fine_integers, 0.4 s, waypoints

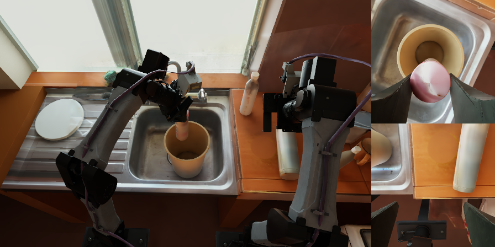R 276 -279 325, 51 -2 -86, -2 -100 1, 87. L 361 11 270, 24 -64 -73, -91 -40 5, 47. Camera -81 -29 872, 55 4 -83, 4 -100 -2
27638,-27934,32516,30102,-211,8330,8700,36104,1149,27047,21654,-13823,8149,4705

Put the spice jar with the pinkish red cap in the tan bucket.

27643,-27931,32533,30098,-212,8342,8700,36705,-3551,28027,20109,-15198,8235,355
